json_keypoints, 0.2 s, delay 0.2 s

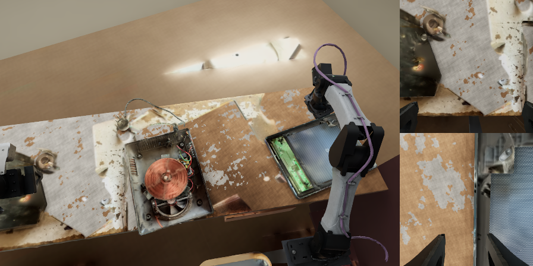R 489 -549 85, 13 -32 -94, -97 -23 -5, 35. L 274 445 298, 45 -1 -89, 1 -100 2, 90. Camera 5 -1 951, 46 -7 -88, -14 -99 0
{"right": {"points": [473.7, -511.2, 197.7, 515.4, -542.8, 86.3, 462.3, -555.5, 83.4]}, "left": {"points": [220.2, 445.7, 405.0, 275.0, 389.8, 298.8, 273.7, 499.4, 297.0]}}

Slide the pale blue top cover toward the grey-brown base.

{"right": {"points": [477.2, -526.0, 172.2, 513.1, -558.5, 59.1, 460.0, -570.7, 58.9]}, "left": {"points": [220.1, 445.7, 405.0, 274.9, 389.7, 298.8, 273.6, 499.3, 297.0]}}
